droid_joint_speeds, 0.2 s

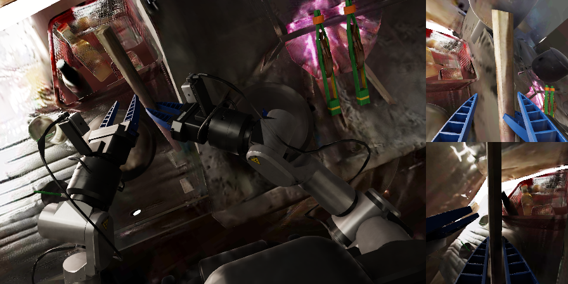R joints -19 -18 23 -111 138 -43 102, 458 58 192, 62 72 -31, 53 -67 -52, 19. L joints -6 23 -4 -126 -141 -48 -117, 476 111 229, 82 -50 -28, -22 -73 64, 61. Camera 183 9 1001, 19 -7 -98, -32 -95 0

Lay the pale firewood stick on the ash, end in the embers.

[-0.01, -0.25, -0.06, -0.26, -0.10, -0.11, 0.18, 1.00, 0.05, 0.23, -0.07, -0.19, -0.59, -0.93, -0.05, 0.44]
